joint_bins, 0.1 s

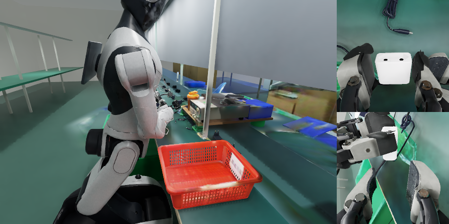R joints -70 -101 22 -69 -28 7 16, 233 349 79, 23 92 -32, 44 -39 -81, 38. L joints 135 -54 -121 -114 21 -19 -42, 266 397 80, 60 -36 -71, -8 -92 40, 44. Camera -16 -842 520, 21 92 -33, 98 -22 0

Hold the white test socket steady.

131 124 126 137 130 126 125 81 128 128 128 128 128 128 128 0
